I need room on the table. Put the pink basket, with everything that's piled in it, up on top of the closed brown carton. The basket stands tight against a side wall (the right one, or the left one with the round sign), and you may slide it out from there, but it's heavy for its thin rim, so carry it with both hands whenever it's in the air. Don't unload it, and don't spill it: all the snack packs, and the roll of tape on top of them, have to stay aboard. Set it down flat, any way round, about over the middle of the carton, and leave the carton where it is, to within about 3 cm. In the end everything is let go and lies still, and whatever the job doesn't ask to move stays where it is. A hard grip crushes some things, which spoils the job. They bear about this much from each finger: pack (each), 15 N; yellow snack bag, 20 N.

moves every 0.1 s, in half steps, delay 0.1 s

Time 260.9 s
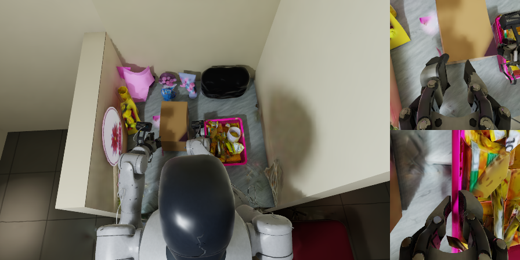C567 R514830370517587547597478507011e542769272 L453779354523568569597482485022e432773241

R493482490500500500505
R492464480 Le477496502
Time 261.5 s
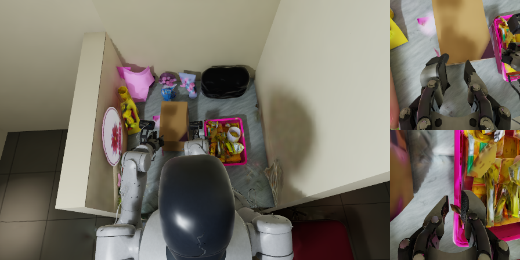C567 R511813363511586549598483508018e545772266 L459780357522570567597482486022e433773247

R584436473512502524500 L614498531486502497500
R615468483512502524500 L625500528482500498500e544480585
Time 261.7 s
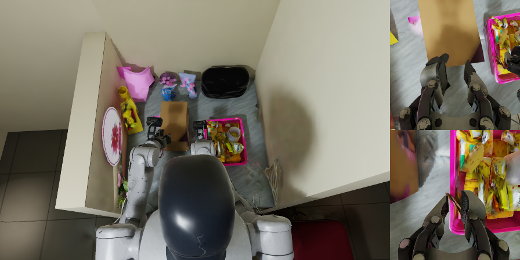C567 R517805360502585553599493508018e551775261 L470780360523574564597481488022e437772254

R639490488511504520500e565520429 L631498517476502498500e546470591
R640498489511504517500e557512433 L628498509472504502500
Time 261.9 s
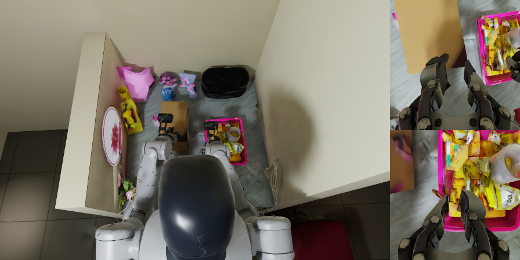C567 R527804359497583555600499508018e556777256 L480781362523577559597479489022e440770260

R636504491509506519500 L615530503479500501500
R639506491508506517500 L585564503490496507500e534484528
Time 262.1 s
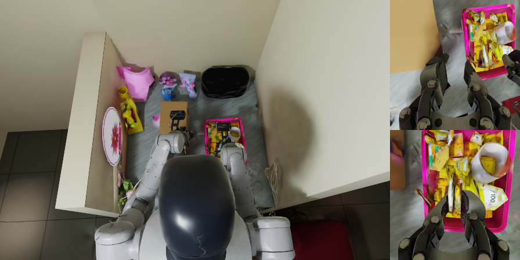C567 R542804358489580559599508507018e563778249 L495782363524583551597478491022e442765271

R640514492509506516500 L572600493496488501500
R638520492509504516500 L557614491503486500500
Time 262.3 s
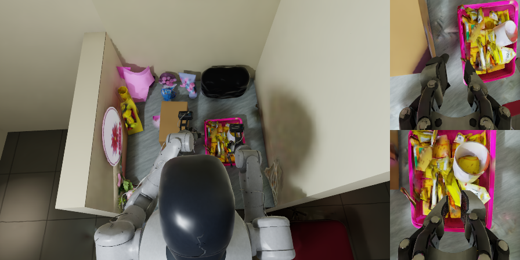C567 R555804358484577562599515507018e569778244 L503790363521583552597478495022e446765270

R609544497507504516500 L536616488503486500500
R582562506505506512500 L526602490504488499500
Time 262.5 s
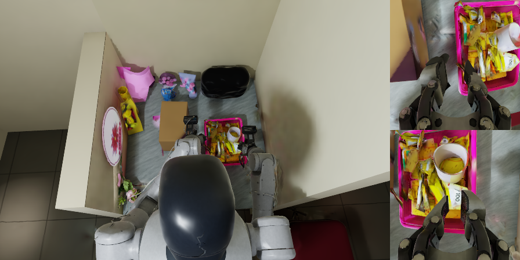C567 R567807359480573565598520507018e572778241 L507802363518582554598478500022e450767266

R538562511501504507500 L516578493504490499500
R516552518 L510564490503492500500
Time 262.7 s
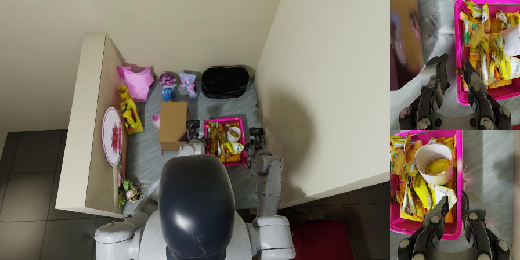C567 R571814359479572566597523505018e574777241 L509810363517580557597478502022e453768263

R501532518 L506542495503494500500
R498520515 L503532494
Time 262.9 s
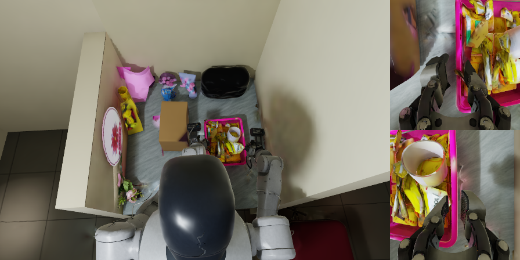C567 R571818361479572566597524505018e574777242 L510814363516579559597478504022e454768261

R500508508 L500516497
L497508497
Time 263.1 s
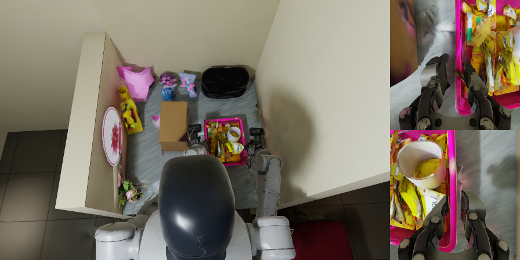C567 R571819362479572566597524505018e574777243 L510816362516579559597478504022e455768260

L496504498
L496502498
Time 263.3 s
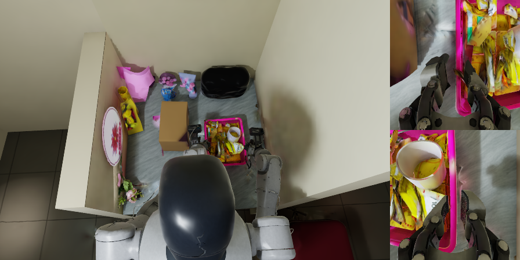C567 R571819362479572566597524505018e574777243 L510816362516579559597478504022e455768260

L497502500
L497502500
L497502500
hold
R498504504501500501505 L500506503
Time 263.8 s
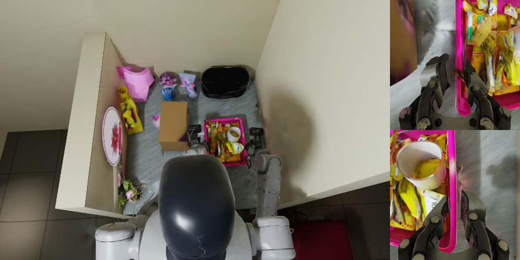C567 R571818362479572566597524505018e574777243 L510816362516579559597478504022e455768260

R497508508501500501505 L500512506
R495510510 L503512509501498499500
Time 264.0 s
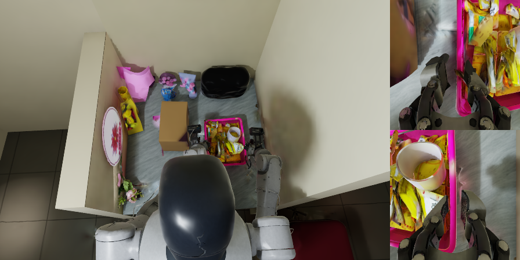C567 R571819363479572566597524505020e573777243 L510817362515580559597478505022e455768260

R494510511499498501500 L505508509
R494510511 L505510506
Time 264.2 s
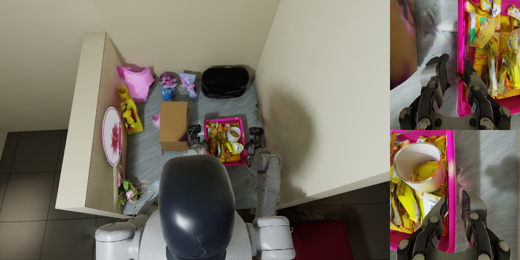C567 R571820364478572566597524506022e573777244 L510818363515579559597477506022e456768261

R498506507 L504506504e492496512
R497504506 L504506507e491496517
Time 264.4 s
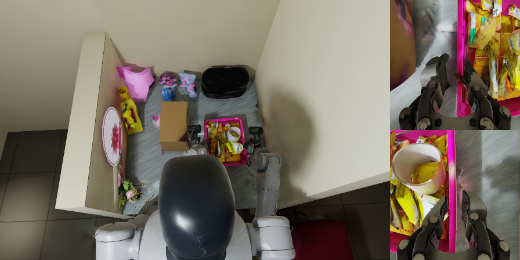C567 R571821365478572566597524506022e573777245 L511819364516579559597476506022e456768261

R497506508 L501508510
R495510510 L503512509
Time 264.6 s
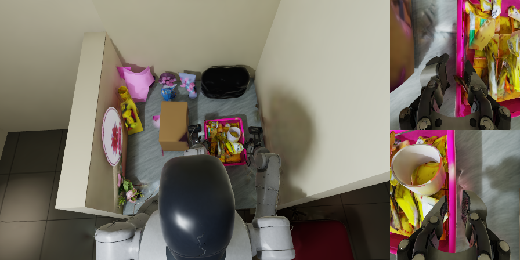C567 R570822366478572566597525506022e573777246 L510820365515579559597477506022e455767263

R495510510 L503510509
R496510507 L505508509
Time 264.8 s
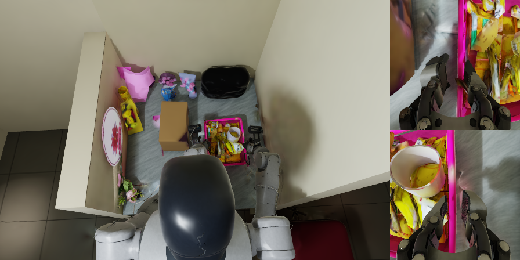C567 R570823367478572566597524506022e573777247 L511822365515579559597477505022e456767263

R494510508 L504508510
R496508507 L505508509
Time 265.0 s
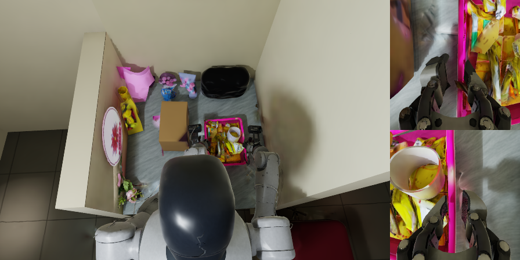C567 R570824368478572566597524506022e573777248 L511823366515579559597477505022e456767264

R496508507 L504508510e495494518
R494508508 L504508510e494492520
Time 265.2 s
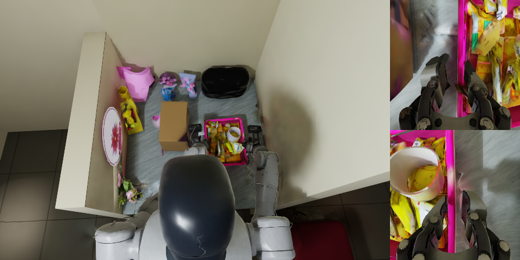C567 R570824368478572566597524506022e573777249 L512824367516579559597476506022e456766265

R494510508 L501510510
R493512507 L503512509
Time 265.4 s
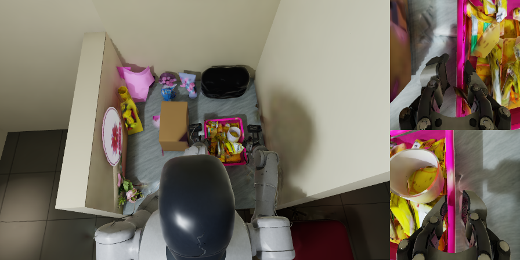C567 R570825369478572566597524506022e573777249 L511825368515579559597477506022e456766266

R494514505 L505510509
R496512507 L504508510
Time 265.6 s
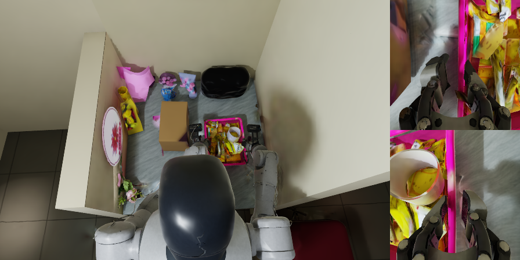C567 R569826370478572566597524506022e573777250 L511826369515579559597477506022e456765267

R496508504 L503504506
R496508504 L503506506
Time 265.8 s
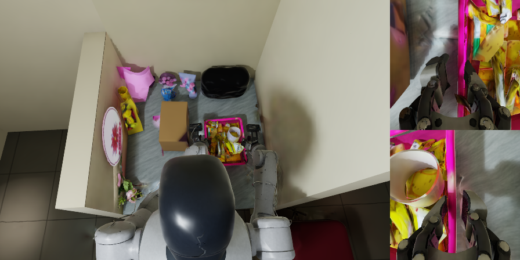C567 R569827371478572566597524506022e573777251 L512827369515579559597477505022e457765268

R496510507 L503508509e496492520
R496512507 L504510510e495490521
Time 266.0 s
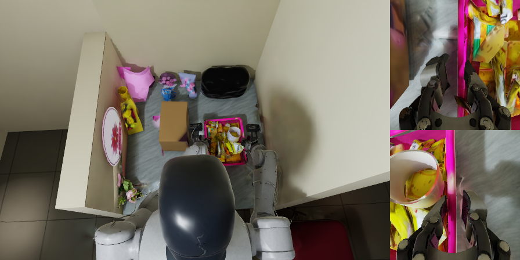C567 R569827371478572566597524506022e573777252 L512828370516579559597476506022e457764269

R496512507 L502510511
R496512507 L503512509
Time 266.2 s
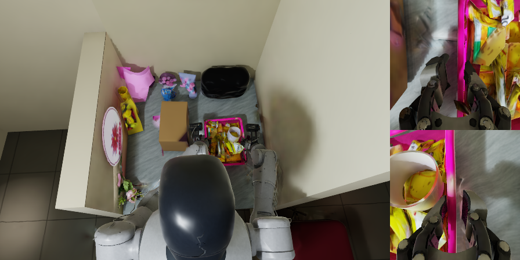C567 R568828372478572566597524506022e573777253 L512829371516579559597477506022e457763271

R496510507 L501510507
R496506504 L500504506
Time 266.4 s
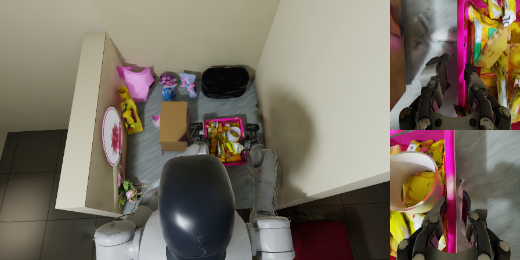C567 R568829373478572566597524506022e572777253 L513830372516579559597477505022e458763271

hold
hold
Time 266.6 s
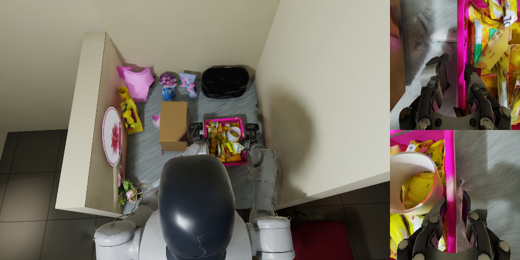C567 R568830373478572566597524506022e572777254 L513830372516579559597477505022e458762272

hold
R496500498500500500477 L504500502500500500478
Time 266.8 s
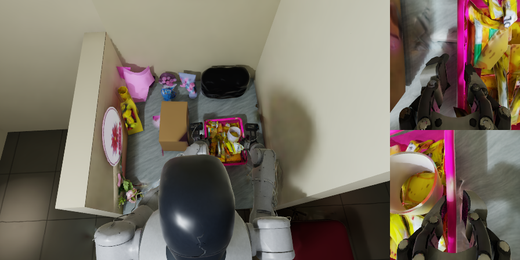C567 R568830373478572566597524506022e572777254 L513830372516579559597477505022e458762272

R493500498500500500477 L511500500500500500478
R499500499500500500487 L504500502499498501489
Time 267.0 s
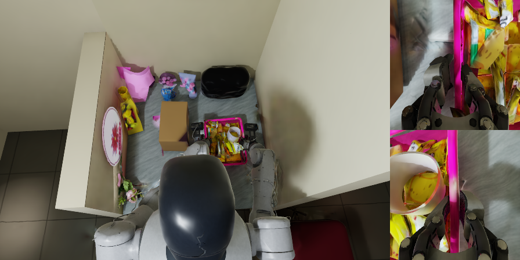C567 R567830373478572566597524506013e572777254 L514830372516579559597477505010e459762272

R499500499500500500487 L500502500499500501491
R499498499500500500487 L500498500500500500491
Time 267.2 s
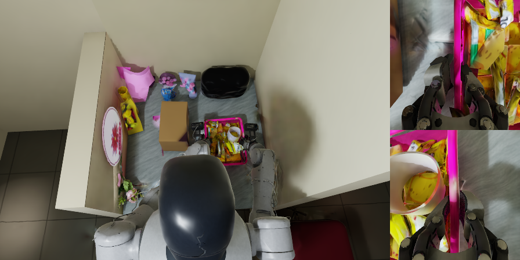C567 R567830373478572566597524506013e572777254 L514830372515579559597477506011e459762272

R499496499 L501496499500500500490
R499488499 L501490499
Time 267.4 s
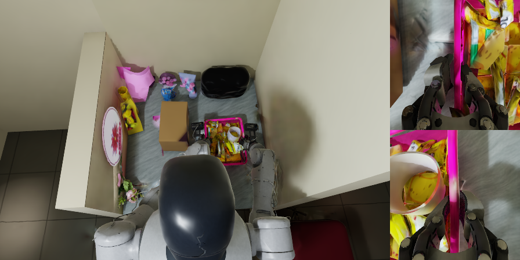C567 R567829373478572566597524506013e572777253 L514830372515579559597477506011e459762272

R497480500 L501482499e484500509
R499470501 L501470501e480500511
